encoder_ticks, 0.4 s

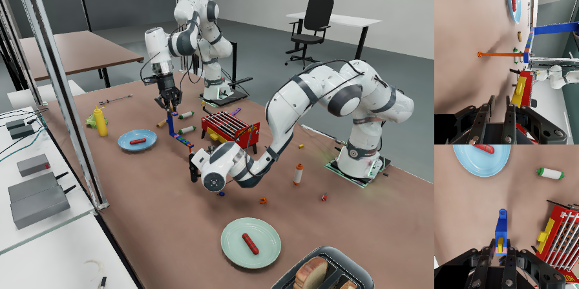R joints 32 26 2 -88 13 123 114, 576 -83 247, -1 26 -97, -100 -7 -1, 22. L joints -5 56 -17 -82 -50 100 42, 512 117 87, -55 -74 -38, -17 -34 92, 22. Camera 1126 908 806, -53 -65 -55, -78 63 0
2412,2348,2072,1044,2198,3445,3343,22,1995,2680,1856,1115,1485,3184,2523,22

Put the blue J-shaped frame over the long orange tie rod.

2411,2359,2073,1026,2200,3473,3337,0,1995,2680,1856,1115,1485,3184,2523,22
